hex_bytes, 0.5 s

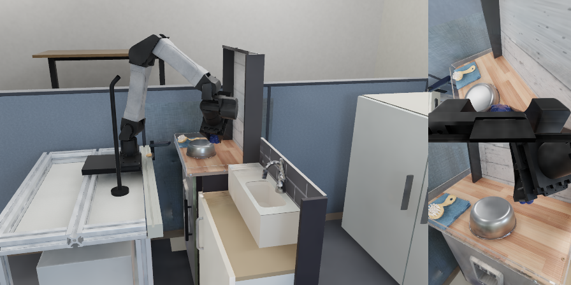R 1 410 1267, 17 64 75, 95 9 -29, 39. Camera 486, 0 32 95, 100 0 0

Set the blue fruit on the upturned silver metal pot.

83E6AE80A9033BB67A913
